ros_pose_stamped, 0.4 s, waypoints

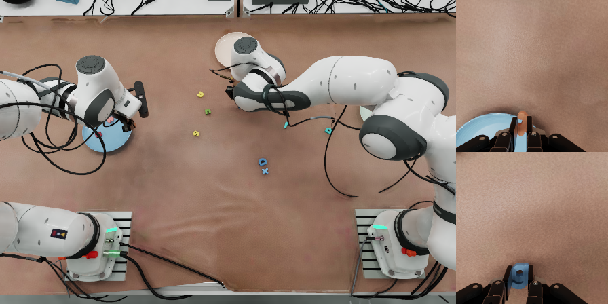R 504 -2 26, 1 -1 -100, -37 -93 1, 23. L 386 416 101, -2 4 -100, -97 -25 1, 15. Camera -36 52 1027, 32 1 -95, -1 -100 -1
right_pose: {position: {x: 0.5042, y: -0.0020, z: 0.0264}, orientation: {x: 0.982, y: -0.186, z: 0.005, w: 0.005}}
right_gripper: {position: 0.0229}
left_pose: {position: {x: 0.3856, y: 0.4165, z: 0.1010}, orientation: {x: -0.790, y: 0.613, z: 0.020, w: 0.007}}
left_gripper: {position: 0.0147}

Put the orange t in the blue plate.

right_pose: {position: {x: 0.5075, y: 0.0015, z: 0.0161}, orientation: {x: 0.980, y: -0.197, z: 0.000, w: 0.001}}
right_gripper: {position: 0.0000}
left_pose: {position: {x: 0.3832, y: 0.5066, z: 0.0459}, orientation: {x: -0.836, y: 0.548, z: 0.001, w: 0.002}}
left_gripper: {position: 0.0000}
